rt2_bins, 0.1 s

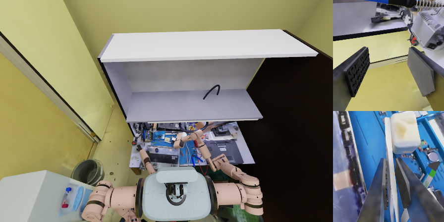R 482 -21 44, 24 50 -83, 93 -37 4, 11. L 389 283 156, 82 49 -28, -29 -5 -96, 50. Camera -66 37 1241, 63 -1 -78, -3 -100 -1

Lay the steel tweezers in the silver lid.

0 128 128 128 128 128 128 238 128 128 128 128 128 128 100
